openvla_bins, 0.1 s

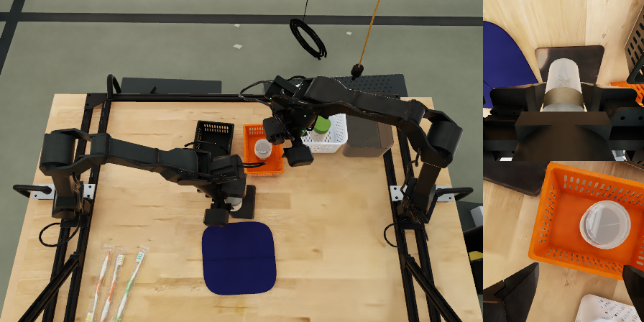R 108 -44 994, -27 44 86, -24 -89 38, 62. L -27 105 1015, 41 40 82, 12 -91 39, 46. Camera 1023, -1 -39 -92

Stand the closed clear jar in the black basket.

120 125 133 128 128 128 199 126 121 120 128 128 128 119
